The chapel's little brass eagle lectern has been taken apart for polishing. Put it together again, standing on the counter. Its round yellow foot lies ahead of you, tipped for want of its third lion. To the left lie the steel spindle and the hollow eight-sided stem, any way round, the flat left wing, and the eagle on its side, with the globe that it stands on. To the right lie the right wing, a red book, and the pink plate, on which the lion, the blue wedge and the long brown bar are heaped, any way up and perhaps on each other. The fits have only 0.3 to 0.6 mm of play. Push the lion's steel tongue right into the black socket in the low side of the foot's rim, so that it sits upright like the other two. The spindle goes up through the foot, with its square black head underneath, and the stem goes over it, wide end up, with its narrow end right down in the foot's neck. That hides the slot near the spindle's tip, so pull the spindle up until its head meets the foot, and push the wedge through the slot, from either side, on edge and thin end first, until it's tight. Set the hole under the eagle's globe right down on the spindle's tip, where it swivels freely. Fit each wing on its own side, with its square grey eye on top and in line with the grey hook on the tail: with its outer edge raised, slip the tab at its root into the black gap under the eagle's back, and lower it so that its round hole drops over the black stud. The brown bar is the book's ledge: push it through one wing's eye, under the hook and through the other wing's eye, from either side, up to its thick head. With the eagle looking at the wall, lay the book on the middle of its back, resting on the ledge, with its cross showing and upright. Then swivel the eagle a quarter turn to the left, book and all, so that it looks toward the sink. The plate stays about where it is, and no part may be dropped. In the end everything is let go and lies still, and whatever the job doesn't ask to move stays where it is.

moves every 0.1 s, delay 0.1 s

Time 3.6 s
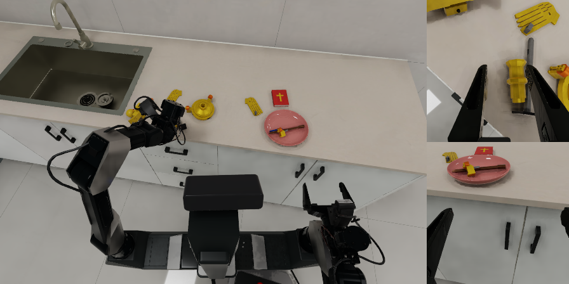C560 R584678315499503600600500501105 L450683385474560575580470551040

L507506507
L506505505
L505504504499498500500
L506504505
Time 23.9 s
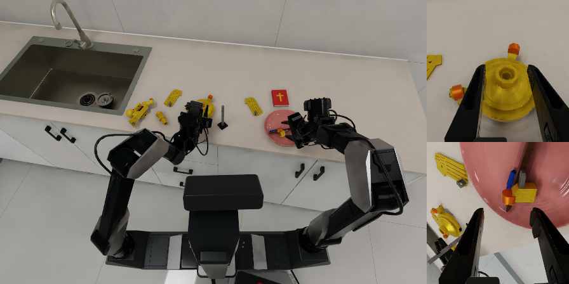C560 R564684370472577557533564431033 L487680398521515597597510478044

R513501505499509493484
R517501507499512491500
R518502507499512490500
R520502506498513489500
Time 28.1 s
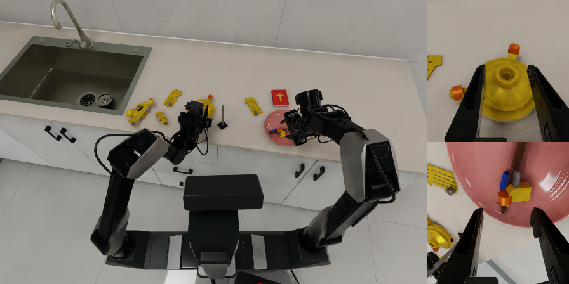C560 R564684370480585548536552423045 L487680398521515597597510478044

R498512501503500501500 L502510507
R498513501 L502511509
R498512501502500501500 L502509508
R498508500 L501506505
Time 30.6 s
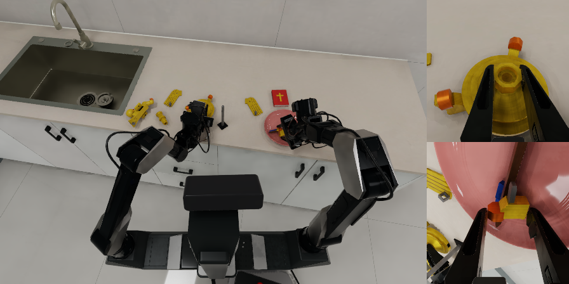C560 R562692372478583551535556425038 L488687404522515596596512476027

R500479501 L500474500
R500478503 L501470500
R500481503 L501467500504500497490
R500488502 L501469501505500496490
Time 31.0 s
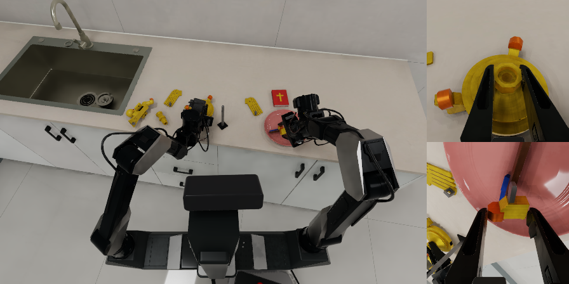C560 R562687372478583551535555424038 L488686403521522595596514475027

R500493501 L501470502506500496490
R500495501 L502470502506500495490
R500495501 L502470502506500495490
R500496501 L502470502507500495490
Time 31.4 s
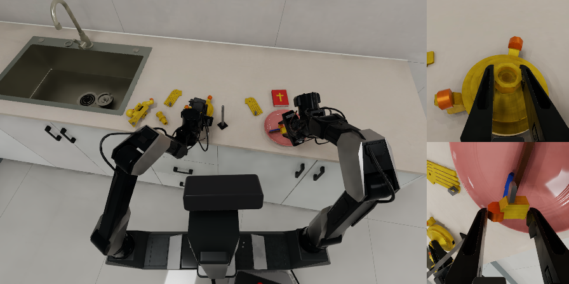C560 R562686372478583551535555425038 L488686403521523595596515475027

R500495501 L502471502507500495490
R500496501 L501472502506500495490
R500498501 L501477502505499496490
L501486501503500497490
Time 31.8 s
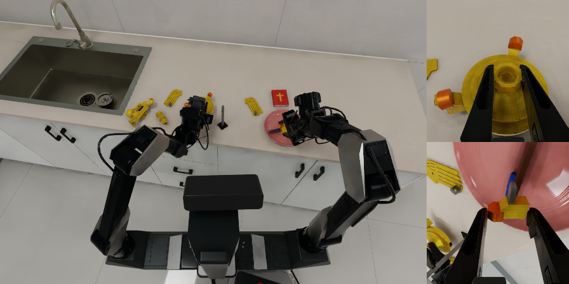C560 R562685372478583552535556425038 L488680404522517596596513476027

L500497500
L500503500
L500503500
hold
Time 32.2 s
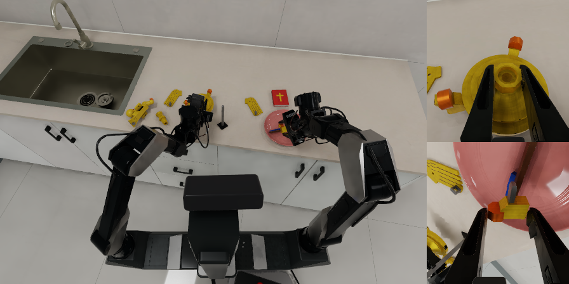C560 R562685372478583552535556425038 L488678404521516596596512477027

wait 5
R495497498501499501490 L502492498500502500490
R489494497503497503490 L504485495499504500490
R481489494506494505490 L507470492499508500490
R477487492507492506490 L509457491500510499490
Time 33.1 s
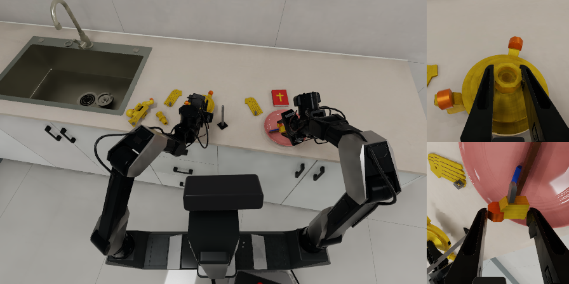C560 R559683371474580554536560429038 L489677402527521594595513470027

R477487491507492506490 L509453491501509498490
R477487492507492506490 L508453491502509498490
R476487492507492506490 L509458490500510499490
R475486491508491506490 L510460489499511499490
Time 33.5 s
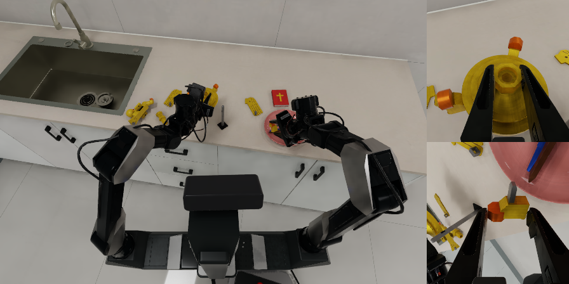C560 R550678369461572558538569439038 L494662399540521589590511457027

R483491493505494504490 L506469494500506499490
R481490492506494504490 L507467493501508499490
R475487491508491506490 L510466489500511499490
R474486490508491507490 L510468489499511499490
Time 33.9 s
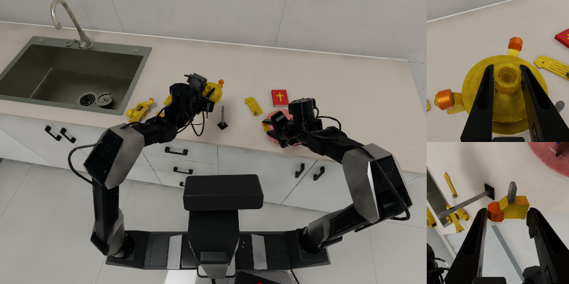C560 R542673366450563559538577449038 L498653395552524582583509445027

R474485490508491507490 L511470488500512498490
R469484489509489508490 L513477486500515499490
R475487491507491506490 L510487488499512500490
R475487491507492506490 L510493489499512500490
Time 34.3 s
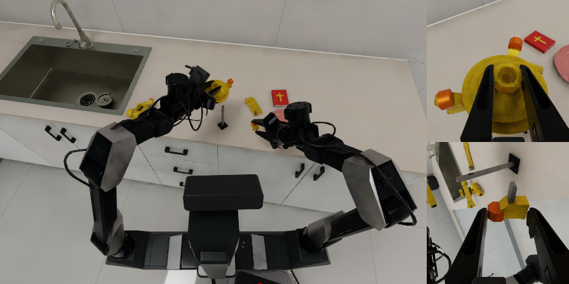C560 R531667362437551559536586463038 L503645390567525570571506430027

R471485490509490508490 L512495487498514499490
R476488490507491506490 L510497489499512499490
R476489490507492506490 L511498489499512500490
R471484489509490507490 L514499486498515500490
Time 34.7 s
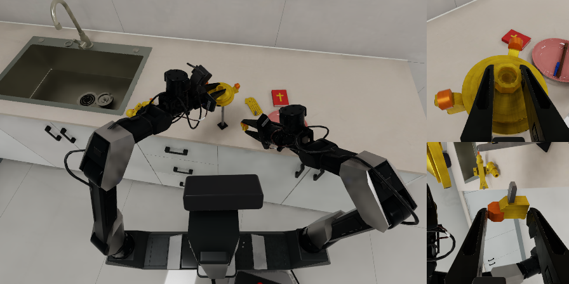C560 R522662360427539556531592476038 L507644385577526558559504419027

R475488490507491506490 L512498489498512500490
R476489491506491506490 L511498490498511500490
R474490491507491506490 L511498489498513500490
R475490491507491506490 L511498489498512500490
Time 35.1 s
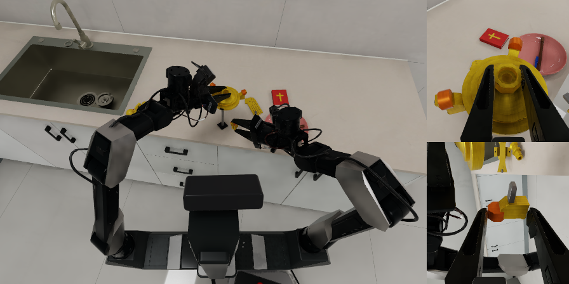C560 R512655356417525550523597490037 L512644381587527542543501410027

R479494493505492504490 L507499493499507500490
R483495495504494504490 L505500496500505500490
R485495496504495503490 L503500496500504500490
R487495496503495503490 L503500497499503500490
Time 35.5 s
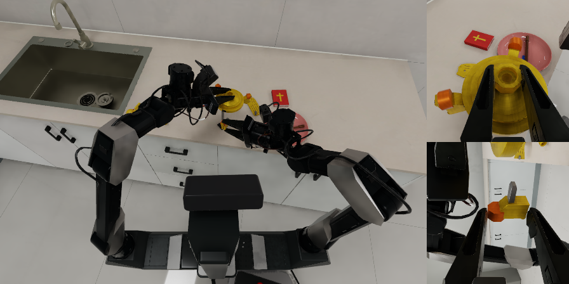C560 R506651354412516545518598499037 L515644379590528535536500407027

R490498497502496502490 L502500497499503500490
R493498501502497502490 L502499497
R495497504502497502490 L501500498
R496497505502498502490
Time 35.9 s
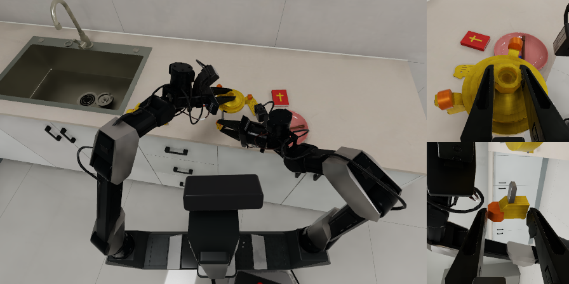C560 R503650353409513540515599502037 L515643378590528533535499406027

R500499507
R502500507
R502500505
R501500502
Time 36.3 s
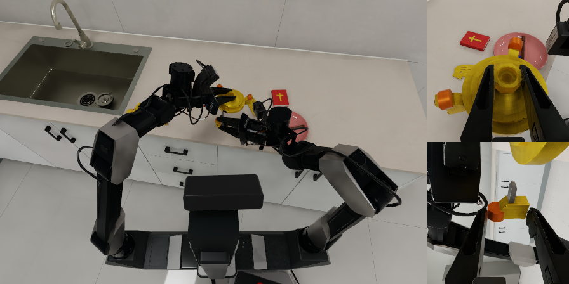C560 R503649355409511540514599503037 L515644378590528533534499406027

hold
hold
R501503502501499501490
R502504503502499502490
R502505504
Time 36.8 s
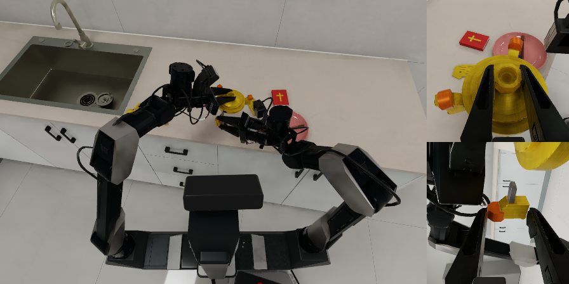C560 R503649356409508540512599506037 L515644378590528532534499406027

R502506503
R502503503
R503502505
R502501505
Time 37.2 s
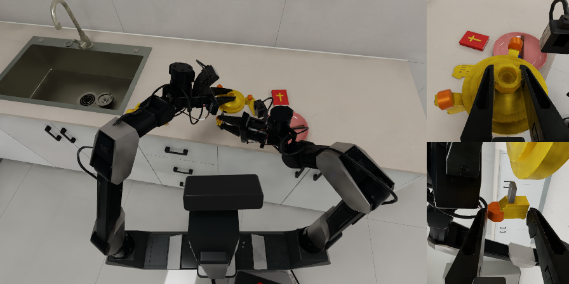C560 R504650357409509539512599505037 L515644378590528532534499406027

R502502504
R501501502
hold
hold
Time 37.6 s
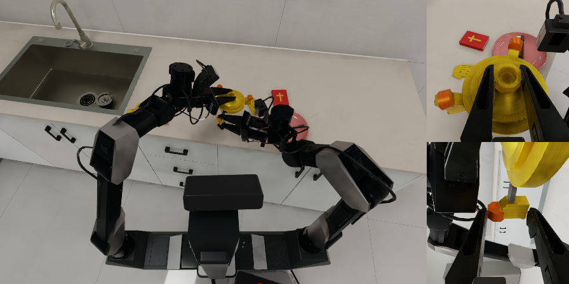C560 R504651358409509540512599505037 L515644378590528532534499406027

hold
R501500501499500500490
R502500502498501500490
R502499503
R502499503498501500490
R502499504
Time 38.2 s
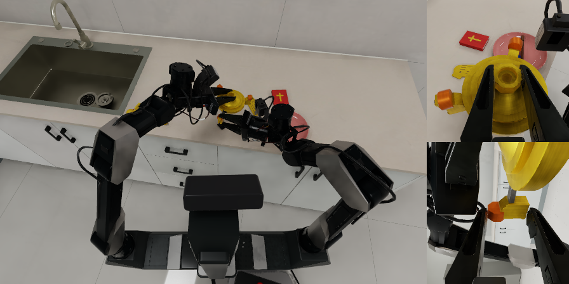C560 R505650359409510540512599504037 L515644378590528532534499406027

R502499503
R503500505
R504500507
R503500506
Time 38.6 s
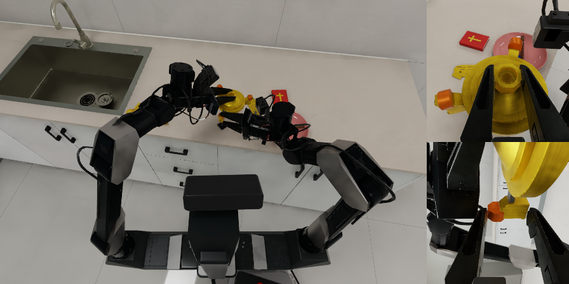C560 R506650360409510540512599503037 L515644378590528532534499406027

R503500506
R503500506
R504500507
R503500506
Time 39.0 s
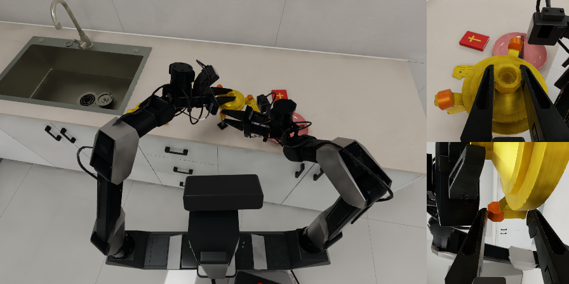C560 R507650362409510540512599502037 L515644378590528532534499406027

R504500507
R504500507
R504500507
R505500508
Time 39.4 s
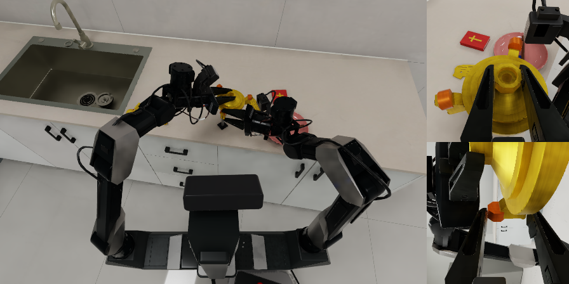C560 R507650363408510538512599502037 L515644379590528533534500406027

R505500507
R505500507
R504500507
R504500507
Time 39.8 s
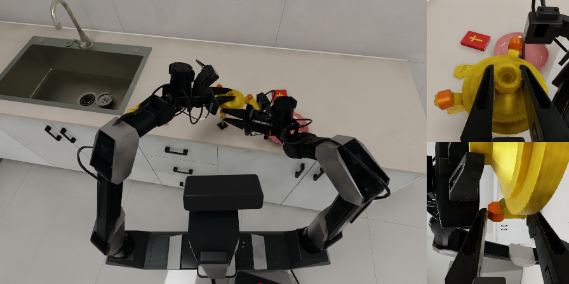C560 R506650363408510537512599502037 L515644379590528533535500406027

R505500507
R500500500500500500490
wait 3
R501500501500500500514
R501500501500500500513
R500500501500501500511
R498500498 L499498503
R498501497 L498498504
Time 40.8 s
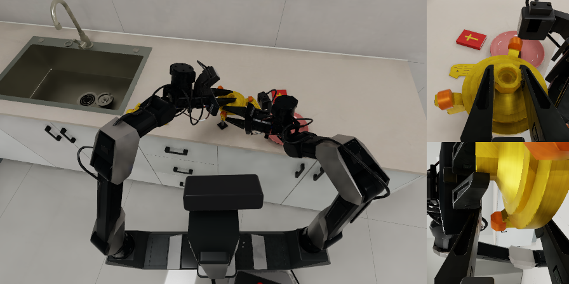C560 R507650364408510539512599502049 L516644377591529531533499406027

R498501497 L498498503
R499500498 L499498502
L499499502
hold
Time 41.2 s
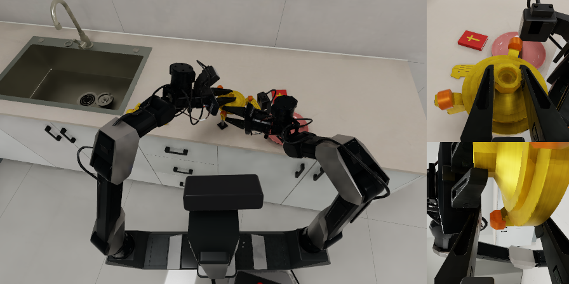C560 R507650364408510539512599502049 L515644378590528532534499406027

R503500498
R506500497
R513499494
R519497492
R519499492500503498500
R517501493500507497500
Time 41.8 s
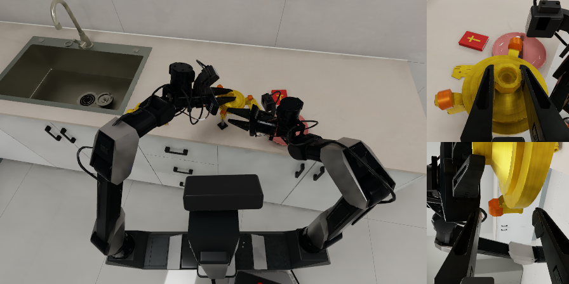C560 R512650361408511539512599502049 L515643378591528532534499406027

R512505495499511494500
R508508496498514492500
R503509495497515492500 L498499503
R501510494497515492500 L496498505500498500490
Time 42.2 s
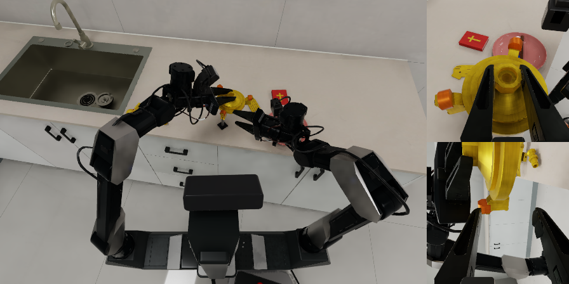C560 R516653362420520556522597496049 L515643378590528532534499406027

R501511494497515491500 L492502509
R501511495497515491500 L490506512499497500490
R501510495497515491482 L489515512499496500490
R500510496498515492482 L490523512499496501490
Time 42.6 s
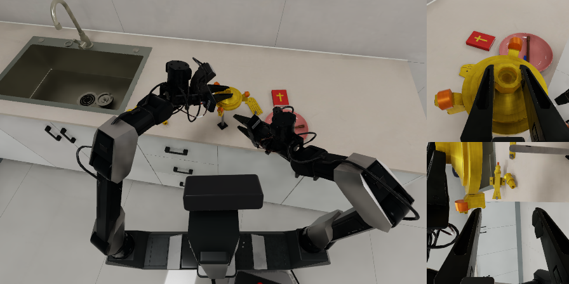C560 R518659361439533572533593486042 L512644383589526536538501407027

R498510499498515492489 L493528507498498501490
R496513501497515491500 L495525504
R494516505497515491500 L498517501
R493518507497515491500 L499512499
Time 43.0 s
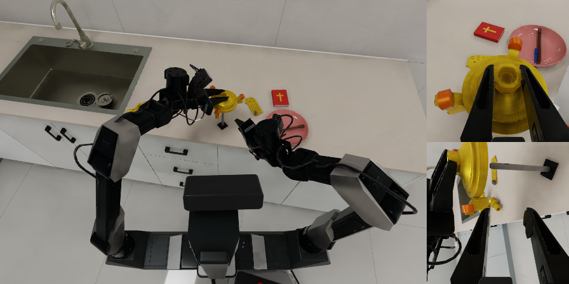C560 R519662362461540583539589476032 L509653385588528538540500408027

R493519508496515491500 L500505499
R492519508496515490500 L500502499
R493518508497515490500
R493517507497513492500
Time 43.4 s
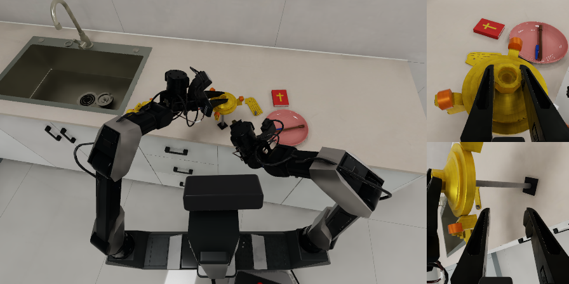C560 R517668365486546588542583463032 L509654385588527538540500408027

R494514506497509494500 L501501498
R495511505498507495500 L501501498
R497508505499507495500
R497508504498507495500
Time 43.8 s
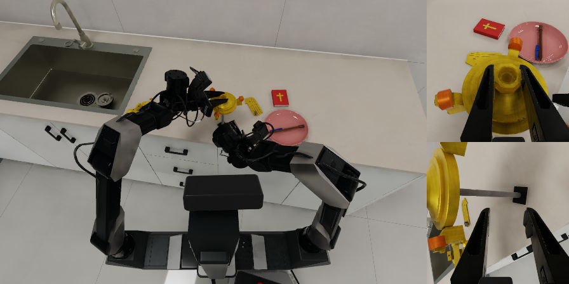C560 R516673366500548588543579456032 L509654385588527538540500408027

R497508504498507496500
R497506503499504497500
R497506503499504497500
R498506503499505497500
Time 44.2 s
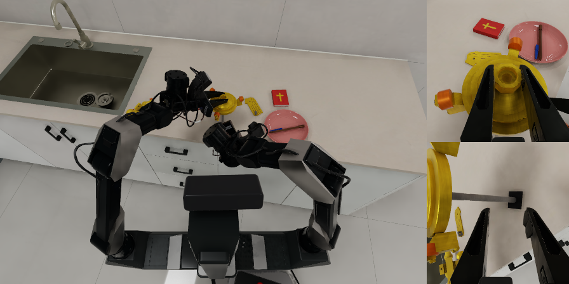C560 R516675367509550586543576452032 L509654385588528538540499408027

R498504502499503498500
R499503501
hold
hold
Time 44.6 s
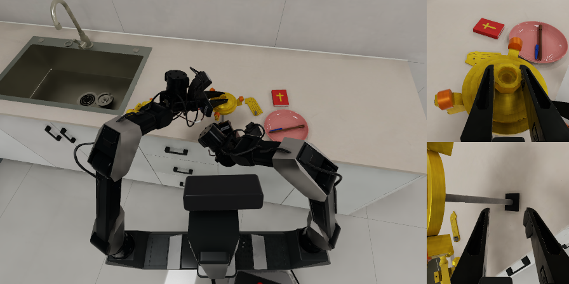C560 R515676368512550586543575450032 L509654385588528538540499408027

hold
L499501501
L498503502
L499504502
L499505502
L500506502
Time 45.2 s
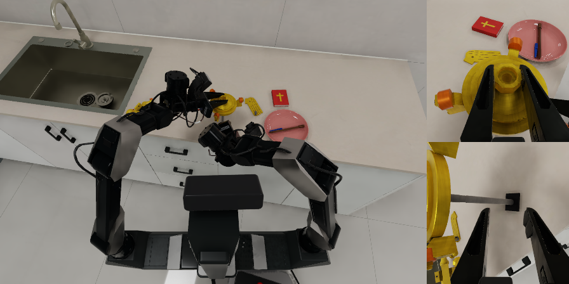C560 R515676368512550586543575450032 L509655385589528537539499408027

L500508502
L500509502
L500507502
L500507501
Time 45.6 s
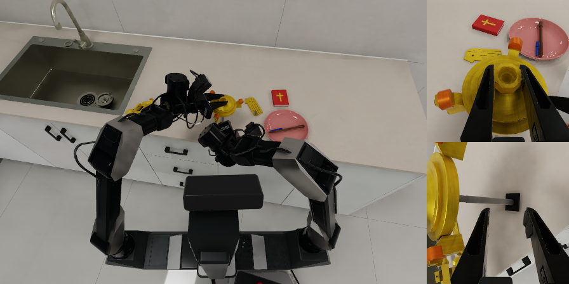C560 R515676368512550586543575450032 L509658385588528537539499408027

L500507501
L500508501
L500507501
L500507502
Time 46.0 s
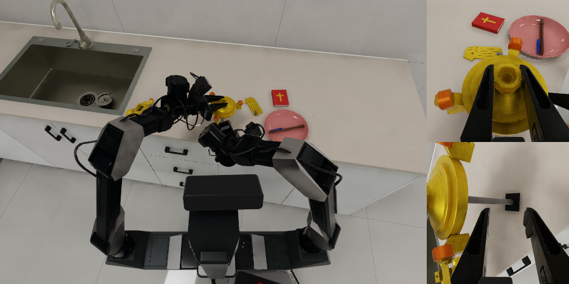C560 R515676368512550586543575450032 L509660385588528537539499408027

L500506502
L500504501
L500503501
hold
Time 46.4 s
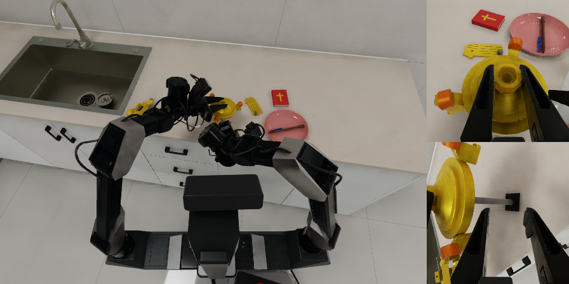C560 R515676368512550586543575450031 L509661385588528537539499408027

hold
hold
L501503501
L501507501
L500515500
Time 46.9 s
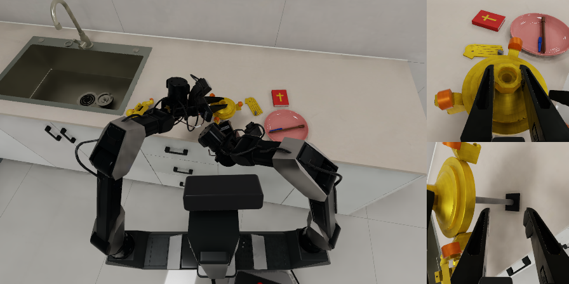C560 R515676368512550586543575450031 L509662385589527538539499408027

L500522500
L500527500
L500528501
L500527500
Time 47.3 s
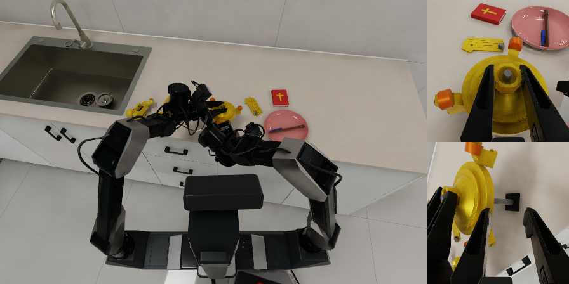C560 R515676368512550586543575450031 L509670385589527538539499408027

L500526500
L500526500
L500524500
L499517500
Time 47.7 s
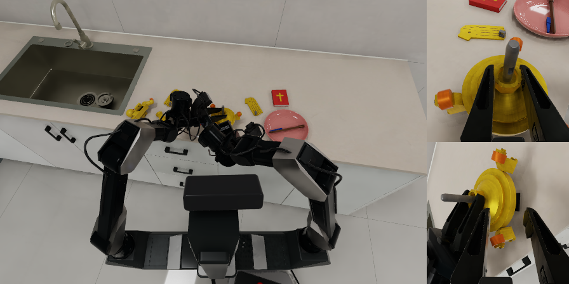C560 R515676368512550586543575450031 L509679385589527538539499408027

L499514500
L500511500
L500509500
L499511499
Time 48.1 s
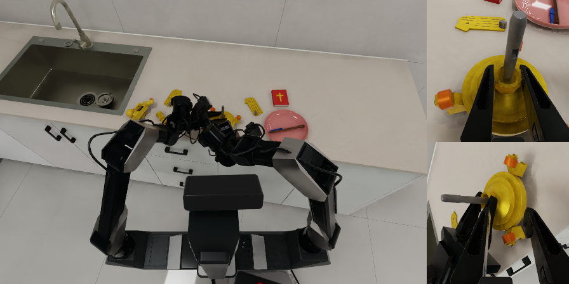C560 R515676368512550586543575450031 L509683385589527538539499408027

L499509499
L499507499
L499507499
L499508499
